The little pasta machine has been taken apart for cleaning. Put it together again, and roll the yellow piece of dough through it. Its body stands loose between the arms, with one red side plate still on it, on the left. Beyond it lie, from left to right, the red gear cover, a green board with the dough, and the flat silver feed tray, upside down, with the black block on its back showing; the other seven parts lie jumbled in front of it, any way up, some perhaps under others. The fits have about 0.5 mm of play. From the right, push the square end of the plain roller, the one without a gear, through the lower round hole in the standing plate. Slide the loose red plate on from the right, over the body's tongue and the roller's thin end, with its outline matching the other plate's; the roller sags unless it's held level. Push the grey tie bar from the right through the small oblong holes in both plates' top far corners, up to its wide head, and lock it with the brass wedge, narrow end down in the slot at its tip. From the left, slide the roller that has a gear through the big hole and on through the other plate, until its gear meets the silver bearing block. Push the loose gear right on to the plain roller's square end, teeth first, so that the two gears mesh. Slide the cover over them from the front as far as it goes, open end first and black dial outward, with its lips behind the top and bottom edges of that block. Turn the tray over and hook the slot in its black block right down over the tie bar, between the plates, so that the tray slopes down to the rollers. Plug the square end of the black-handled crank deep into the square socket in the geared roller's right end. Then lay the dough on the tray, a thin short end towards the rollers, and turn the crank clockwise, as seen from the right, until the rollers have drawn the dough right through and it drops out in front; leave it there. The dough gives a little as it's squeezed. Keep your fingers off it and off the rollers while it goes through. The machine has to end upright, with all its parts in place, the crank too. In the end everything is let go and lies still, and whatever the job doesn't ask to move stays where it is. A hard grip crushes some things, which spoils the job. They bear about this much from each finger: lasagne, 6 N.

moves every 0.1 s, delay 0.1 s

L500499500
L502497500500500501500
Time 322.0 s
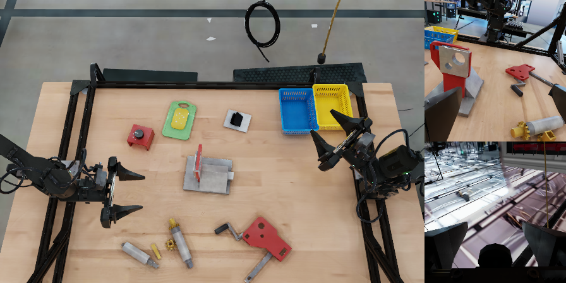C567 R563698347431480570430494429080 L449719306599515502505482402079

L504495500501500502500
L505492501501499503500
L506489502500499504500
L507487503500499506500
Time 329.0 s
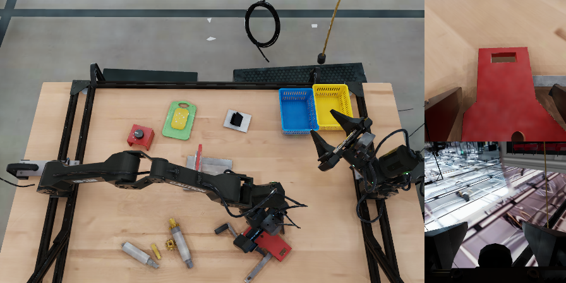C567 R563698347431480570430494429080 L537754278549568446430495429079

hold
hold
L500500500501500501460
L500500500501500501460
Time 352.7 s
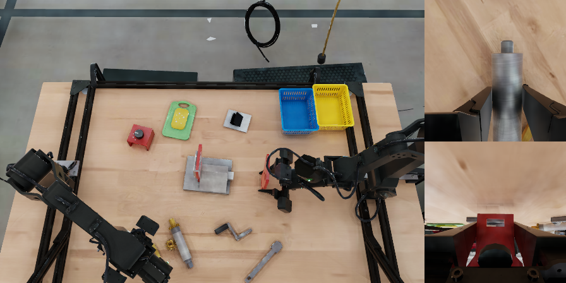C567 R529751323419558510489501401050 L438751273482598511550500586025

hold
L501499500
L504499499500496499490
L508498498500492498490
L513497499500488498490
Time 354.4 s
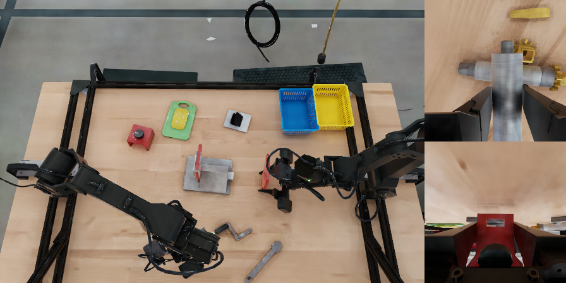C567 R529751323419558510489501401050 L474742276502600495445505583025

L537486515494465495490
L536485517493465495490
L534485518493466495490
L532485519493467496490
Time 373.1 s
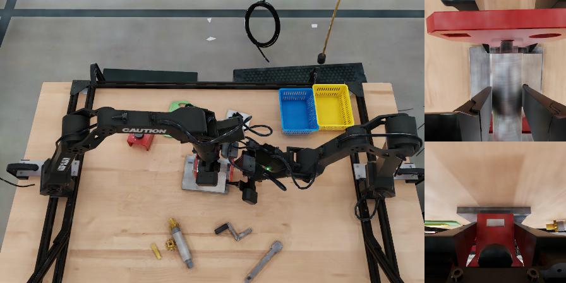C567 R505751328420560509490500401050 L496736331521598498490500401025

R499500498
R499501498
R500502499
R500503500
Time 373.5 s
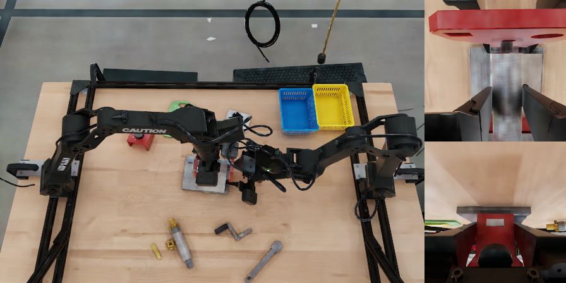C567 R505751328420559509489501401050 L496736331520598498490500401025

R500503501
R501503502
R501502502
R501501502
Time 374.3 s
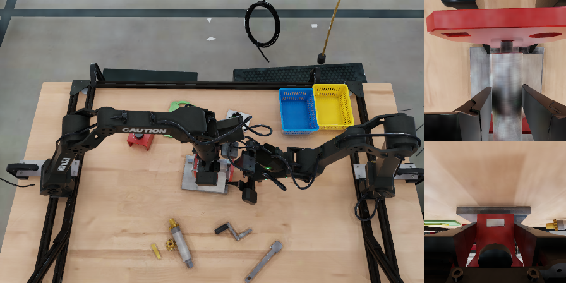C567 R505751328419559508490500400050 L496736331520598498490500400025

R500499499
hold
hold
hold
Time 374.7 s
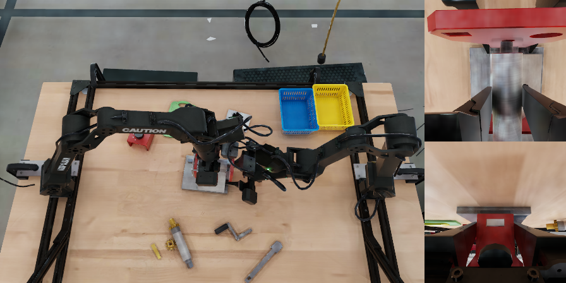C567 R505751328420559509490500401050 L496736331521598498490500400025

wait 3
R499500500
R498500500
R496500500
R500500500
R500500500
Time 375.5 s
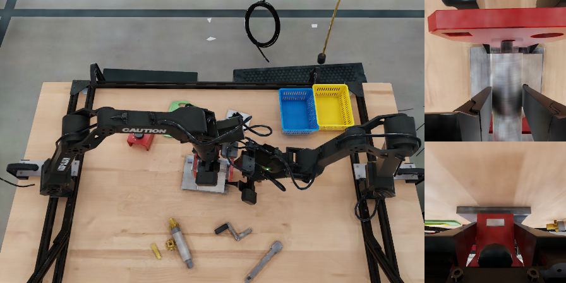C567 R504751328420559509490500401050 L495737331520598498490500400025

hold
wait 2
R500501501
R500502502
R499500501
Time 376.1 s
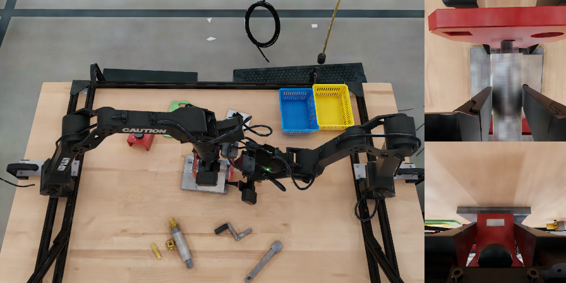C567 R504751328419559508490500401050 L495737331520598498490500400025

R499499500
R500499499
R500499499
R500500499
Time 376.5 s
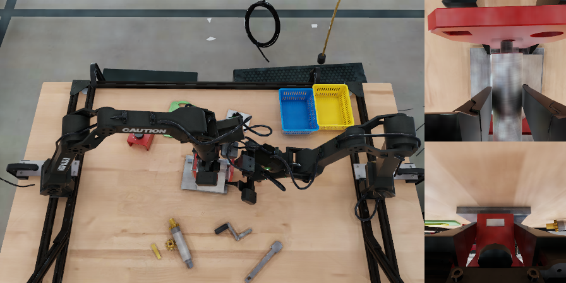C567 R504751328420559508490500401050 L495737331520598498490500400025

R499501498
R500502500
R500502501
R500502502
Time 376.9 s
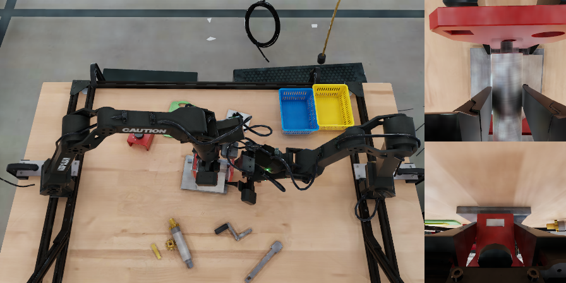C567 R504751328419558509489500401050 L495737331520598498490500400025

R500502501
R500500502
R501499502
R501500501
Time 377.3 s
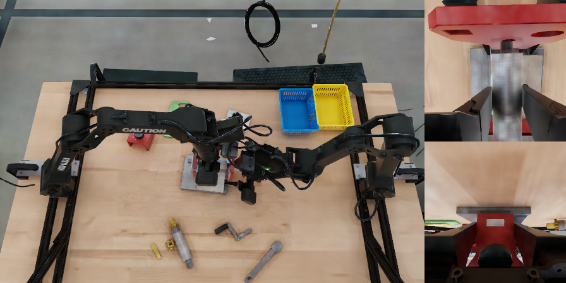C567 R504751328419558508490500401050 L495737331520598498490500400025

R500501499
hold
hold
hold
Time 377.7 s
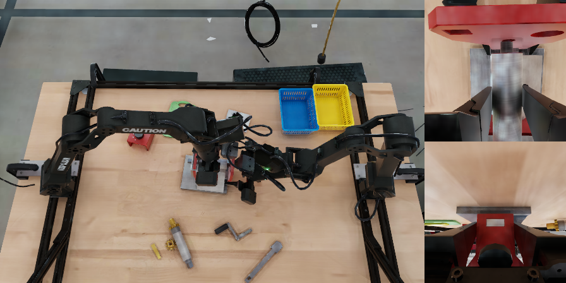C567 R504751328419558509490500401050 L495737331520598498490500400025

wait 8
R501500502
R501500503
R500498502
R500498500
R500498499
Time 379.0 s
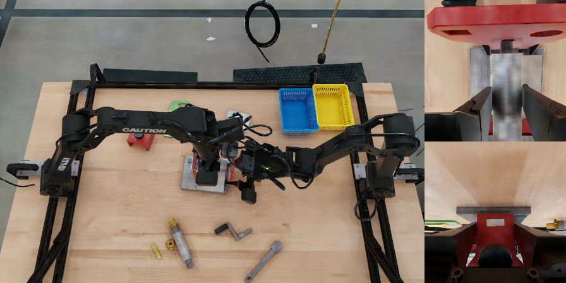C567 R504751329419559508490500400050 L495737331520598498490500400025

R500498498
R500499498
R500499497
R500500497
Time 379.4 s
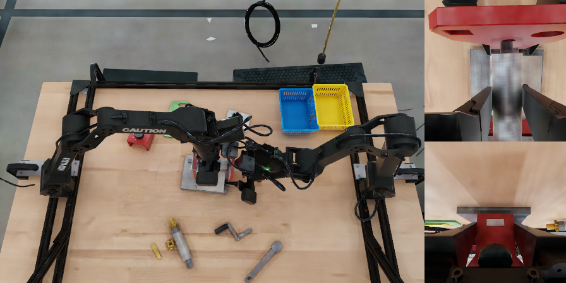C567 R504751329420559509489501401050 L496737331521598498490500400025

R499501498
R499501499
R499502500
R500502500
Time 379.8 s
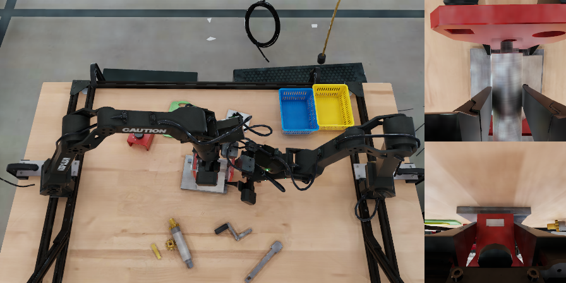C567 R504751328419558509489501401050 L495737331520598498490500400025

R501502501
R501501502
R501501502
R501500502
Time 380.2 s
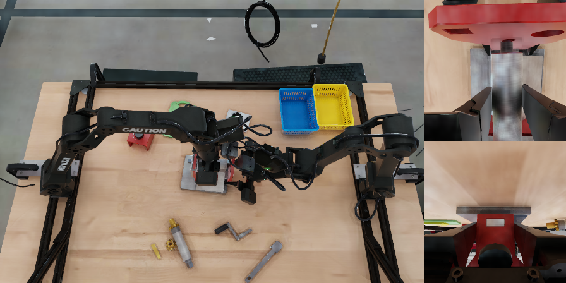C567 R504751329419558508490500401050 L495737331520598498490500400025

R501499502
R501499500
R500500499
R500500498
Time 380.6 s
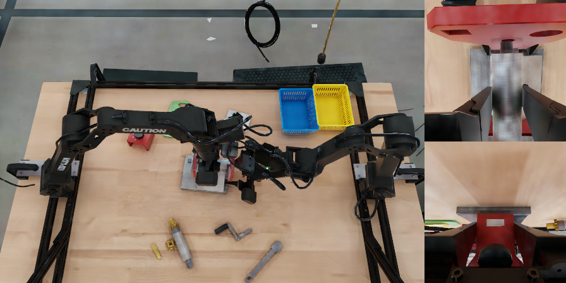C567 R504751329419558508490500400050 L495737331520598498490500400025

hold
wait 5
R499500500
R497500500
R497500500
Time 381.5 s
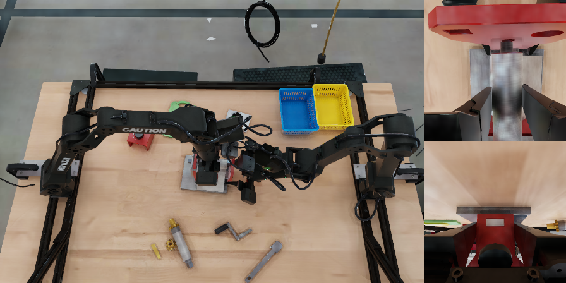C567 R504751329419558509490500401050 L495737331520598498490500400025

R500500500
R500500500
hold
hold
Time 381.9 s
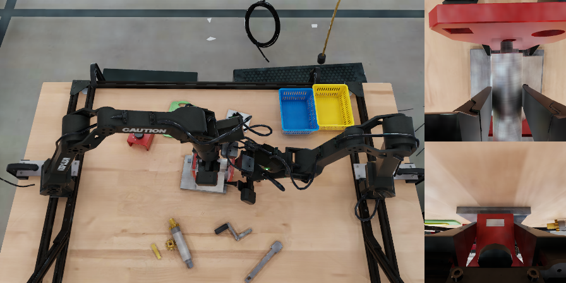C567 R504751329419558509490500401050 L495737331520598498490500400025

hold
R500500500500500500514 L500500500500500500514
R499499500500500500514 L500499500500500500514
R500500500500500500512 L500500500500500500512
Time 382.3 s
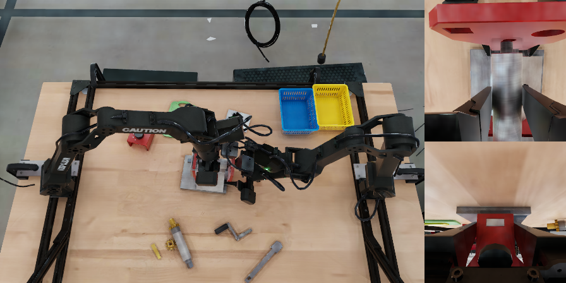C567 R504751329419558509490500401055 L496736331521598498490500400030

hold
hold
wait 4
R508490500 L498489500
R516480499 L495479500
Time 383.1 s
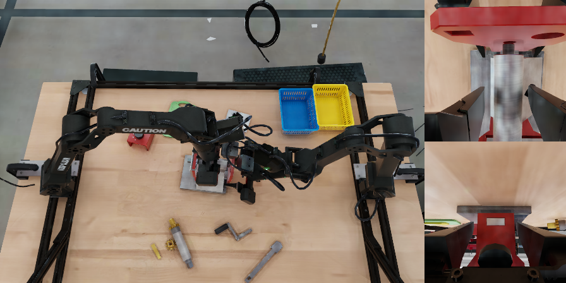C567 R504750329419558509489500401062 L496736331520598498490500400037

R516473498 L494472501
R512471498 L493472501
R506481499 L496483500
R502493500 L499494500
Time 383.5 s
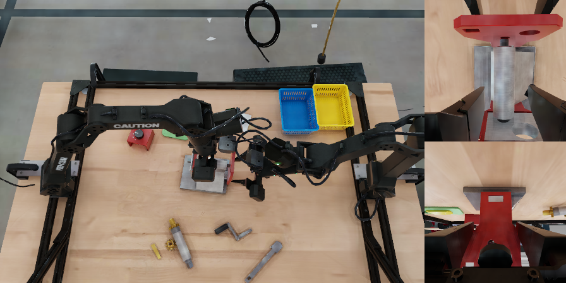C567 R509740328419558509489500401062 L493726331521598498490500400037

hold
hold
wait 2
R500505500501500502500 L501505500500501502500
R499510500501500505500 L502511500500502504500
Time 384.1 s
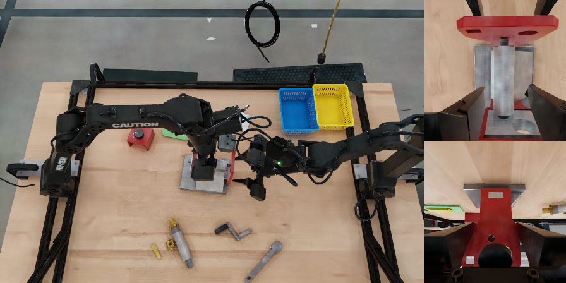C567 R509739328419558509489500401062 L493726331520598498490500400037

R499510500501500506500 L502513499500502504500
R499510499501500506500 L503512499500501503500
R499509500501500506500 L502511500
R499509500501500505500 L502511500
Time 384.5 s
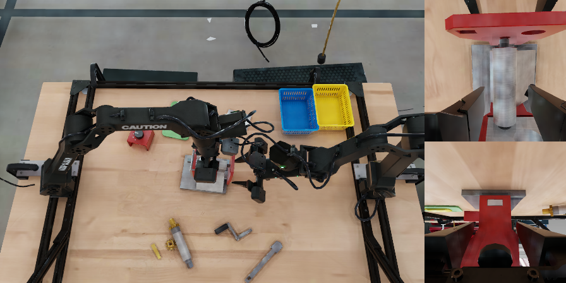C567 R509743328414551509490500401062 L494731331515599497488499401037

R499506500500501503500 L501507499500501501500
R500506500500500503500 L501507500
R500506500500500504500 L501507500
R500506500501500504500 L501509500
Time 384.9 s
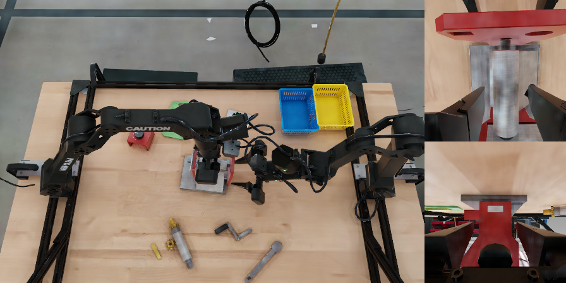C567 R509746328412546510489501401062 L495734331514599497488499401037

R500505500501500503500 L501508500
R500505500500500503500 L500506499
R500506500500500503500 L500503499
R499505500
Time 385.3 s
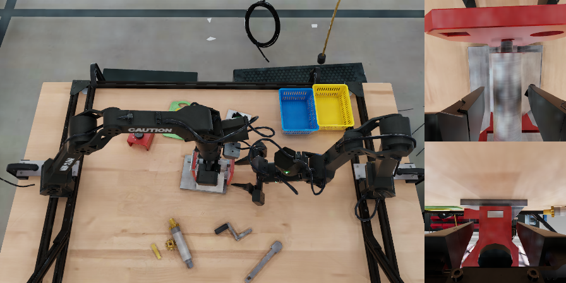C567 R509748328410542510489501401062 L495737331514599497488499401037

R500505500501500502500
R500504500501500502500
R500504500500500503500
R500503500
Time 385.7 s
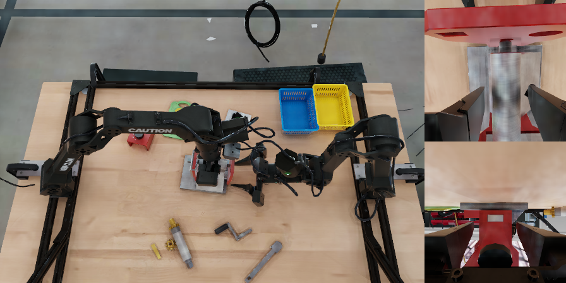C567 R508749328408539510489501401062 L495737331514599497487499401037

R499503500
R497502500
R497502500
R497501501
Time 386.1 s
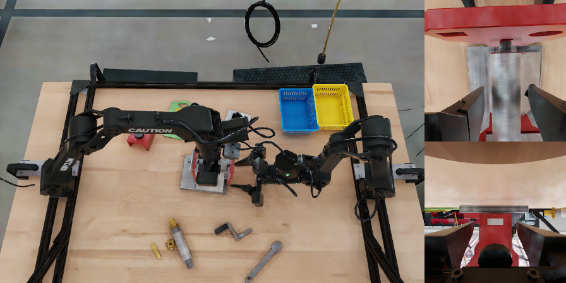C567 R508750328408538510489500401062 L495737331514599497487499401037

R497501501501500501500
R497501500
R497502500
R497502501
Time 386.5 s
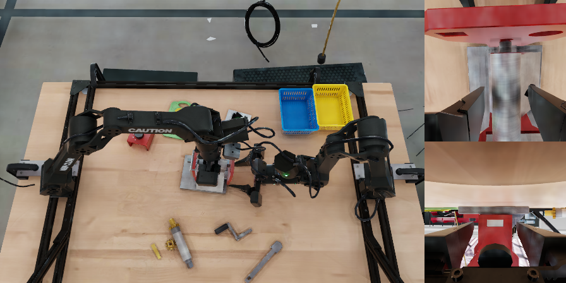C567 R507751328408537510489501401062 L495737331514599497487499401037

R497501501
R498501501
hold
hold
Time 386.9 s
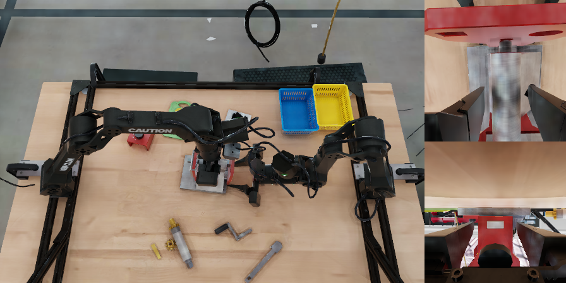C567 R506751328408537510489501401062 L495737331514599497487499401037

hold
hold
R499500500500500500460 L500500500500500500463
R499500500500501500460 L501499501500500500463
R500499500500500500460 L501499500500500500476
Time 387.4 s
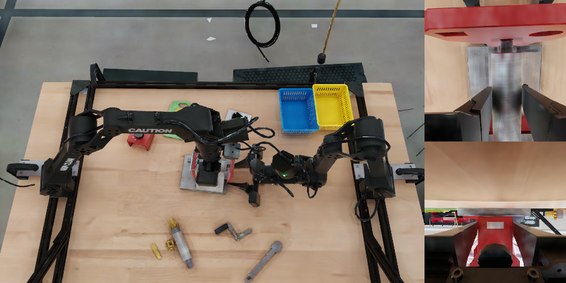C567 R506751328408537510489501401050 L495737331514599497487499401024

R500500500500500500460 L500500500500500500476
R500501500500500500460 L500500500500500499476
hold
hold
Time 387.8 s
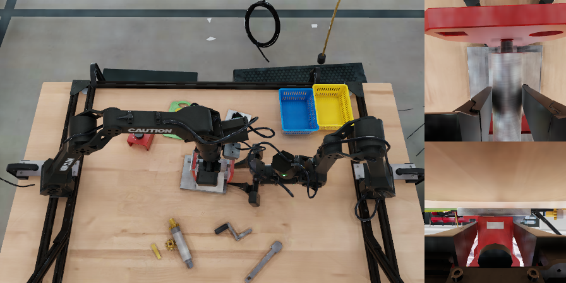C567 R506751328408537510489501401050 L495737331515599497487499401025

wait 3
L499499500
L498498500500500498490
L498498501500500497490
R500500500500501499490 L499498501500500497490
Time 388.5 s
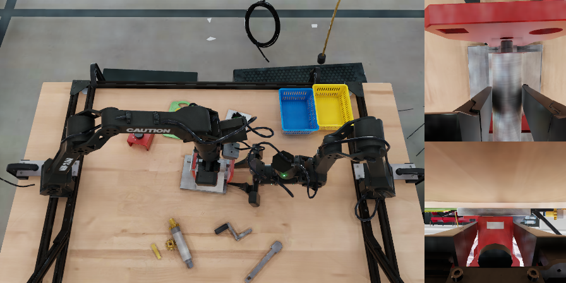C567 R506751328408537510489501401050 L495736331516599497488499401025

R501499500499501497490 L499497500499500497490
R501499500499501497490 L498497500499500497490
R500499500499501497490 L499498501
R501499500500501496490
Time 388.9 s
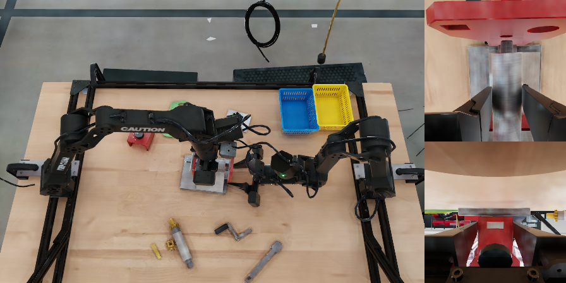C567 R506751328409540511488501401050 L494736331520598496488499401025

hold
hold
hold
hold
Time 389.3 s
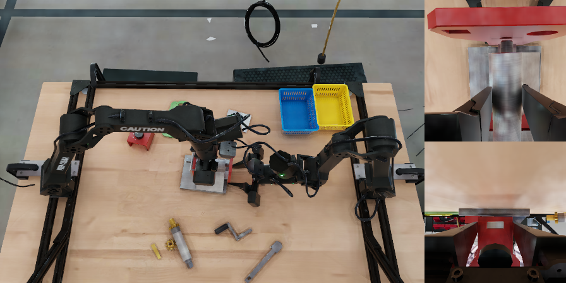C567 R506751328410543512487501401050 L494736331520598496488499401025

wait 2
R499500500
R498500500499499500490
R497500500
R497500500
R497500501
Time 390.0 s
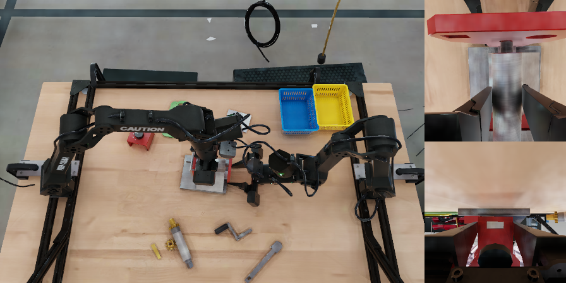C567 R506751328410543511488500401050 L494736331520598496487499401025

R496500500
R500500500
R500500500
hold
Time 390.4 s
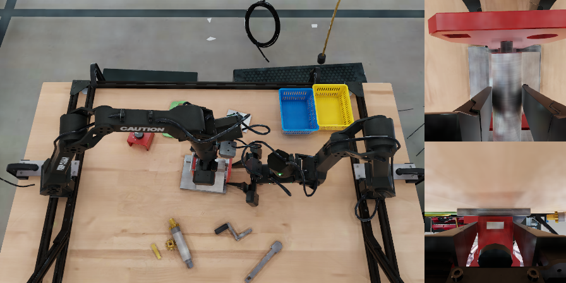C567 R505751328410543511488500401050 L494736331520598496487499401025

hold
hold
R499500500
R498499500
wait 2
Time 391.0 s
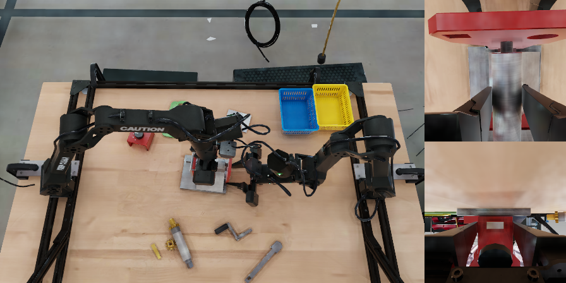C567 R505751328410543511488500401050 L494736331520598496488499401025

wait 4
R500500501
R499499502
R499499501
R499498500
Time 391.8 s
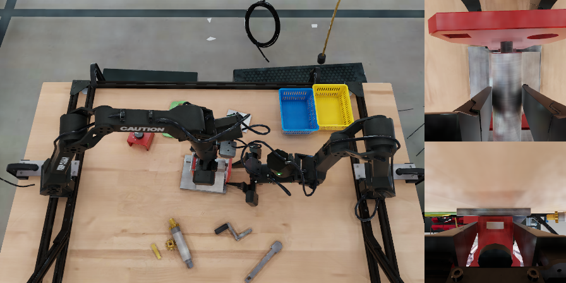C567 R505751328410543510489500401050 L494736331520598496488499401025

R500498499
R500499498
R500500498
R500501499
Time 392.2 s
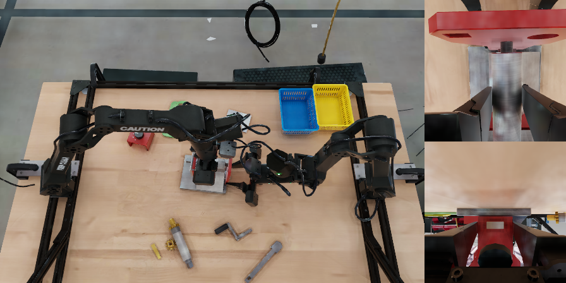C567 R505751328411543511488500401050 L494736331520598496487499401025

hold
R500501501
hold
R500501501
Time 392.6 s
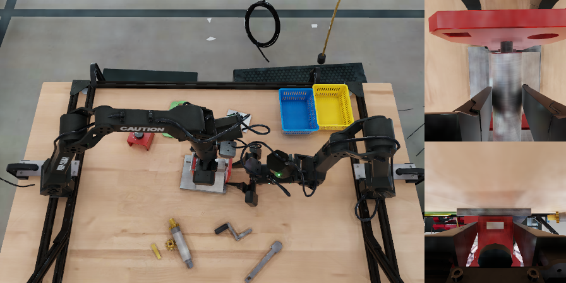C567 R505751328410543511488500401050 L494736331520598496487499401025

R500500501
R500498501
hold
R500500499
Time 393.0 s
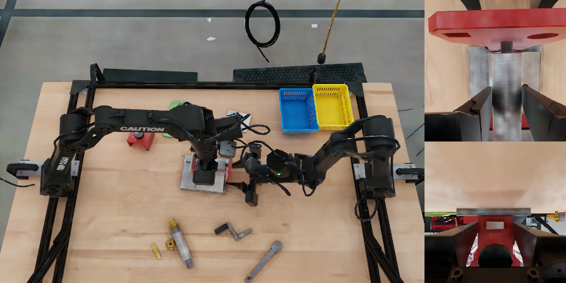C567 R505751328410543510488500401050 L494736331520598496487499401025

hold
hold
hold
hold
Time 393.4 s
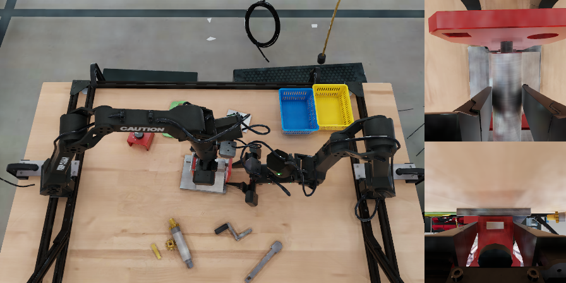C567 R505751328410543511488500401050 L494736331520598496487499401025

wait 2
R499500500
R498500500
R497500500
R500500500
R500500500
hold
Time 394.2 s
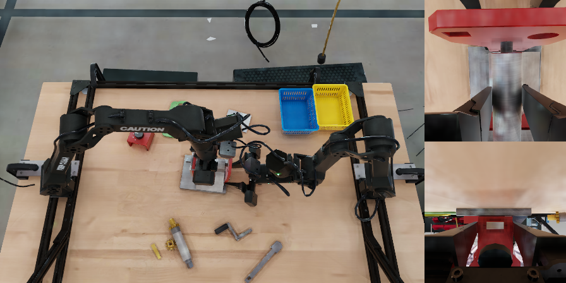C567 R504751328410543511488500401050 L494736331520598496487499401025

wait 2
R500501501
R500500502
hold
R500499500
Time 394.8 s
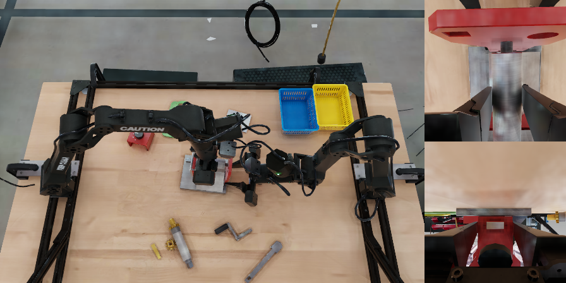C567 R504751329410543510489500401050 L494736331520598496488499401025

R500498499
R500499498
R499500498
R499501498
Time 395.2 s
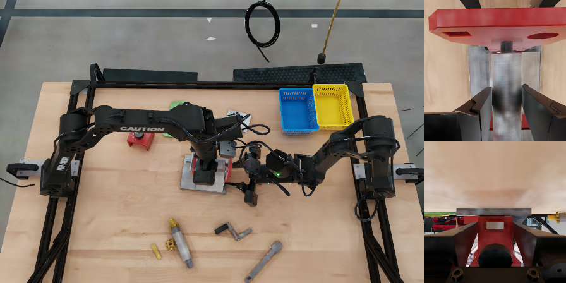C567 R504751329410543511488500401050 L494736331520598496487499401025

R500501500
R500501500
R500501501
R501501501
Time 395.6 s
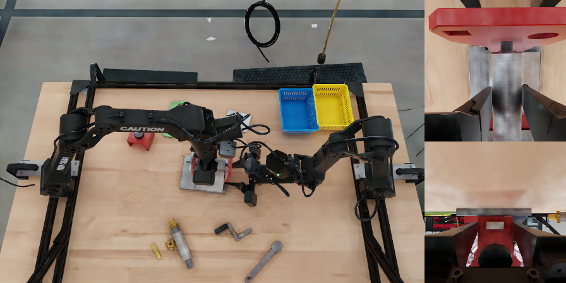C567 R504751329410542512487500401050 L494736331520598496488499401025

R500500502
R500499501
hold
R500500499
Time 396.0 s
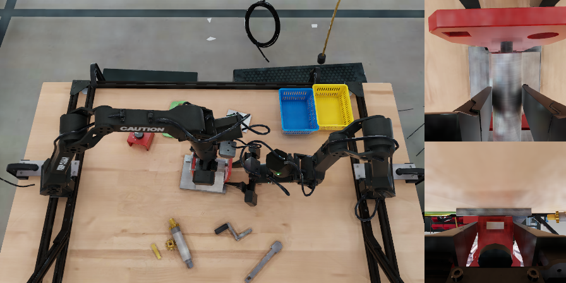C567 R504751329410543510489500401050 L494736331520598496488499401025

hold
hold
hold
hold
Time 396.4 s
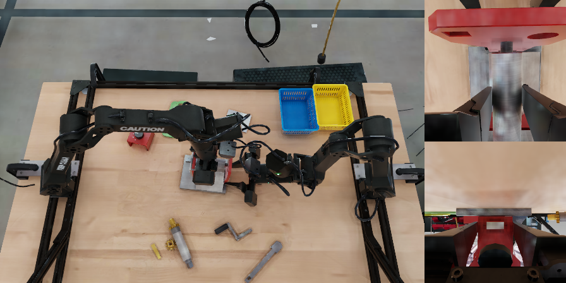C567 R504751329410543511488500401050 L494736331520598496488499401025

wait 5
R499500500
R498500501
R500500500
R500500500
hold
hold
